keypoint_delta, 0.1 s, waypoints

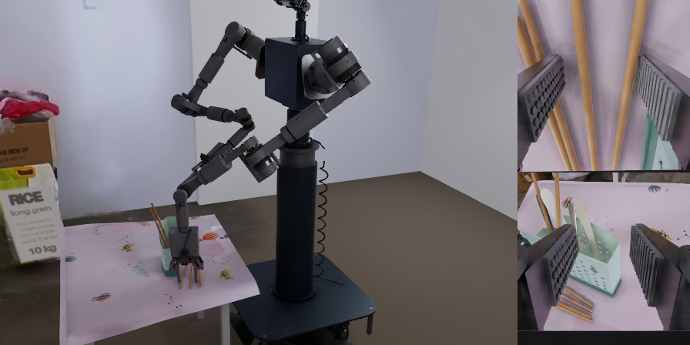R -256 696 1799, -68 55 -49, -53 9 84, 36. L -247 953 1540, 1 100 10, -100 1 -4, 48. Base. Head 0 60. Camera 967, 0 34 94, 100 0 0

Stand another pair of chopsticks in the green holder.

R500500500502500496498500504 L499500496494500498503501499 B500500500 E500500
